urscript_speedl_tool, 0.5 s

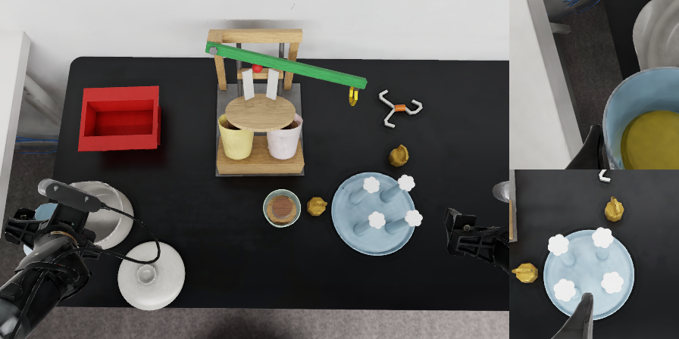R 316 532 84, 6 84 54, 99 0 -11, 86. L -343 678 96, -46 82 34, 79 55 -26, 72. Camera 859, 0 96 28, 100 0 0

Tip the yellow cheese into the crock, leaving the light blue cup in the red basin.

speedl(in_tool([0.000, 0.000, 0.000, 0.00, 0.00, 0.00]), a=5) # right
rq_move(38) # right
speedl(in_tool([-0.004, -0.005, 0.048, 0.57, -0.15, 0.30]), a=5) # left
rq_move(102) # left
